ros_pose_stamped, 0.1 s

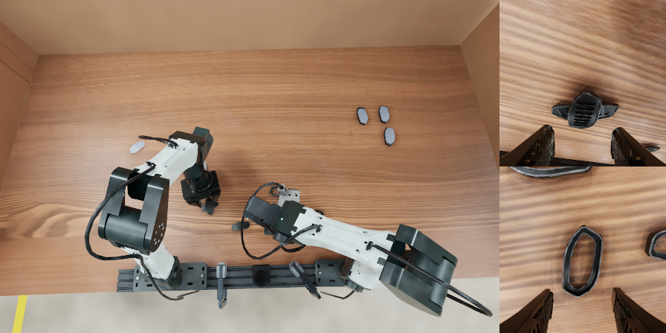R 138 -68 40, 17 -6 -98, -16 -99 3, 46. L 208 154 35, -37 -10 -92, 28 -96 -1, 36. Camera 19 0 903, 32 3 -95, -2 -100 -4
right_pose: {position: {x: 0.1379, y: -0.0684, z: 0.0396}, orientation: {x: 0.993, y: -0.081, z: 0.085, w: 0.021}}
right_gripper: {position: 0.0459}
left_pose: {position: {x: 0.2085, y: 0.1536, z: 0.0349}, orientation: {x: 0.970, y: 0.140, z: -0.195, w: 0.024}}
left_gripper: {position: 0.0359}

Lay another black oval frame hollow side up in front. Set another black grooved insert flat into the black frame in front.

right_pose: {position: {x: 0.1322, y: -0.0626, z: 0.0365}, orientation: {x: 0.992, y: -0.094, z: 0.080, w: 0.015}}
right_gripper: {position: 0.0448}
left_pose: {position: {x: 0.2085, y: 0.1536, z: 0.0347}, orientation: {x: 0.970, y: 0.140, z: -0.195, w: 0.024}}
left_gripper: {position: 0.0365}
